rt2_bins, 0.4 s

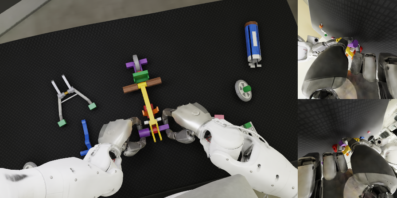R 367 -27 45, 2 49 -87, -100 8 3, 11, tips -39 -87 192, -38 -107 194, -20 -77 100, 0 -78 94, 18 -84 82. L 364 55 44, -5 -51 -86, 99 11 -13, 20, tips -42 82 192, -42 112 193, -22 77 101, -3 78 96, 16 84 85. Camera 239 62 940, 25 -6 -97, -24 -97 0

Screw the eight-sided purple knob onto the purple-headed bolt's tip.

0 127 129 128 129 128 129 255 128 128 128 128 128 128 128 128 128 128 128 128 128 128 128 128 127 129 128 128 127 171 126 125 129 128 129 128 128 128 128 128 128 128 128 128 128
